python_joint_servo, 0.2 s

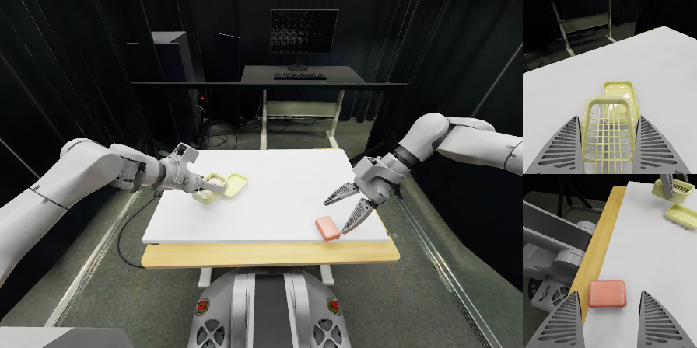R joints -19 -68 -67 -88 22 3 76, 297 -208 67, -13 56 -82, 97 23 0, 102. L joints 61 51 12 -115 -47 61 -10, 441 204 71, 58 -37 -73, -54 -84 0, 97. Base. Camera -112 26 604, 75 0 -66, 0 -100 0
right.servo_j([-0.323, -1.193, -1.165, -1.542, 0.388, 0.061, 1.329])
right.gripper.move(0.102)
left.servo_j([1.059, 0.894, 0.211, -2.009, -0.817, 1.073, -0.177])
left.gripper.move(0.097)
base.move(0.000, 0.000, 0.000)

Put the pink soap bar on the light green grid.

right.servo_j([-0.322, -1.193, -1.166, -1.541, 0.387, 0.061, 1.330])
right.gripper.move(0.103)
left.servo_j([1.058, 0.897, 0.213, -2.008, -0.822, 1.071, -0.174])
left.gripper.move(0.092)
